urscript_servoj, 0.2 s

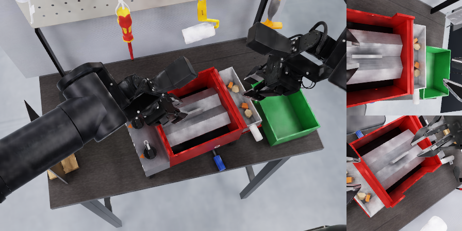R joints -38 -57 49 -110 -29 57 41, 462 -222 232, 22 45 -87, 90 -44 0, 35. L joints -64 23 -89 -84 45 40 -25, 471 -51 179, 9 -56 -82, -99 -15 -1, 25. Camera 142 44 953, 38 -10 -92, -25 -97 0
servoj([-0.6580, -0.9879, 0.8500, -1.9152, -0.5019, 0.9872, 0.7174]) # right
rq_move(171) # right
servoj([-1.1225, 0.4068, -1.5485, -1.4638, 0.7916, 0.6918, -0.4314]) # left
rq_move(196) # left

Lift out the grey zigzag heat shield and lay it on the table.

rq_move(168) # right
servoj([-1.1025, 0.3600, -1.5588, -1.3948, 0.7757, 0.6626, -0.4333]) # left
rq_move(198) # left
